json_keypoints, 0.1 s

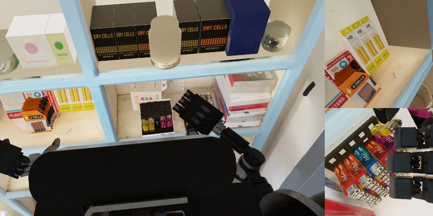R 509 -159 74, 44 -18 -88, -90 -11 -43, 10, tips -110 -71 126, -93 -90 117, -65 -103 117, -43 -121 111. L 422 439 151, 94 -3 -35, -3 -100 1, 114, tips -112 41 144, -161 174 130, -136 196 129, -109 216 122. Camera -121 -19 950, 63 -4 -78, -9 -100 -2
{"right": {"points": [455.7, -137.4, 179.2, 522.0, -157.6, 80.1, 495.1, -160.9, 67.3], "thumb": [-110.5, -71.2, 126.0], "index": [-92.6, -90.2, 117.3], "middle": [-64.5, -102.5, 117.4], "ring": [-42.7, -121.3, 111.0]}, "left": {"points": [309.3, 442.4, 193.3, 419.9, 371.9, 152.1, 423.3, 505.9, 150.2], "thumb": [-111.5, 41.3, 144.1], "index": [-160.9, 174.4, 129.9], "middle": [-135.7, 196.5, 129.4], "ring": [-109.3, 215.6, 121.5]}}

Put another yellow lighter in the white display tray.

{"right": {"points": [455.7, -137.4, 179.2, 521.8, -157.7, 80.0, 495.2, -160.9, 67.4], "index": [-91.8, -89.4, 118.0], "middle": [-64.8, -102.9, 117.6], "ring": [-42.5, -120.9, 110.6]}, "left": {"points": [309.3, 442.4, 193.3, 419.9, 372.1, 151.9, 423.1, 506.0, 150.0], "thumb": [-111.5, 41.5, 144.0], "index": [-160.5, 173.9, 130.1], "middle": [-135.3, 196.0, 129.7], "ring": [-108.7, 214.9, 121.9]}}
